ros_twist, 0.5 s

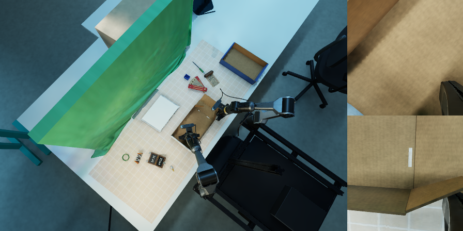R 229 -166 56, 19 13 -97, 5 -99 -13, 0. L 301 86 15, 13 -13 -98, -69 -72 0, 0. Camera 319 238 1218, 13 -16 -98, -78 -63 0

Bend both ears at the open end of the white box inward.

right_twist: {linear: {x: 0.081, y: 0.009, z: 0.078}, angular: {x: 0.01, y: -0.01, z: 0.02}}
right_gripper: {position: 0.000}
left_twist: {linear: {x: 0.000, y: 0.000, z: 0.000}, angular: {x: 0.00, y: 0.00, z: 0.00}}
left_gripper: {position: 0.000}
